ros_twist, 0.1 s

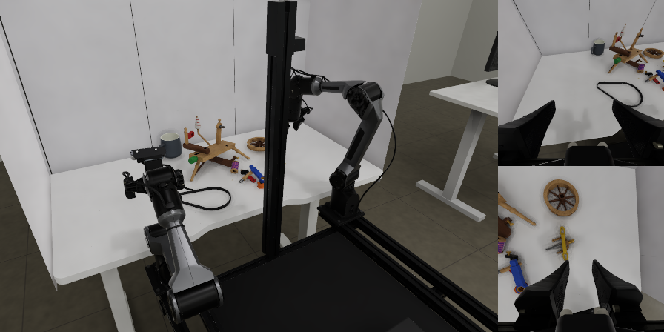R 299 -282 166, 35 -21 -91, -7 -98 20, 37. L 111 295 190, 84 -6 -54, -10 -99 -4, 100. Camera -711 420 705, 77 -40 -50, -46 -89 0

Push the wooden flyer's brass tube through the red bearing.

right_twist: {linear: {x: 0.142, y: 0.083, z: -0.187}, angular: {x: -0.35, y: 0.35, z: 0.10}}
right_gripper: {position: 0.037}
left_twist: {linear: {x: 0.000, y: 0.000, z: 0.000}, angular: {x: 0.00, y: 0.00, z: 0.00}}
left_gripper: {position: 0.100}
